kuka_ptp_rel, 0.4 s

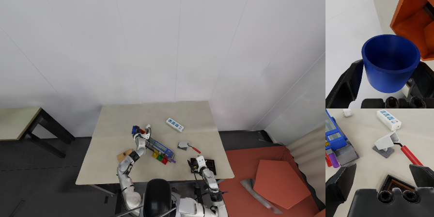R joints 9 -63 -22 -25 61 41 18, 290 -222 132, 79 38 -47, 43 -90 -1, 81. L joints -87 47 -77 19 33 54 -51, 470 216 216, 81 44 -40, -53 23 -82, 66. Camera -47 -39 1093, 65 4 -76, 3 -100 -3

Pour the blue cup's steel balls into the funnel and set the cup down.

R: GRIP(80.4)
L: PTP_REL {A1 0.00, A2 0.08, A3 0.09, A4 0.22, A5 -0.07, A6 -0.27, A7 0.13}
L: GRIP(25.1)
